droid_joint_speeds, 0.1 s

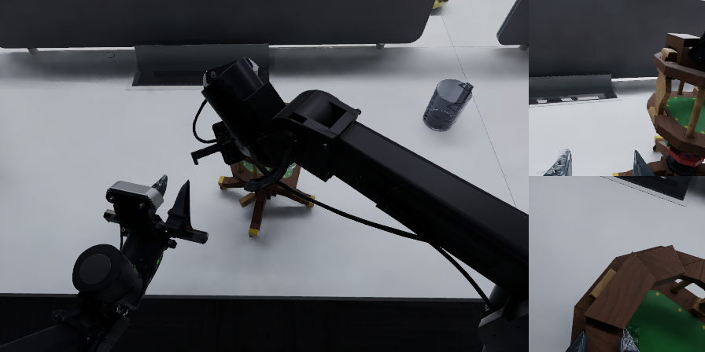R joints 52 109 111 -49 21 18, 381 49 247, 65 26 -72, 39 -92 2, 21. L joints -31 66 13 56 -13 -2, 323 162 191, 96 -28 1, -28 -96 7, 36. Camera 4 4 707, 54 2 -84, -1 -100 -3

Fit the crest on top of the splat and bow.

[0.00, 0.02, 0.05, -0.04, 0.00, 0.01, 0.57, 0.00, 0.00, 0.00, 0.00, 0.00, 0.00, 0.58]
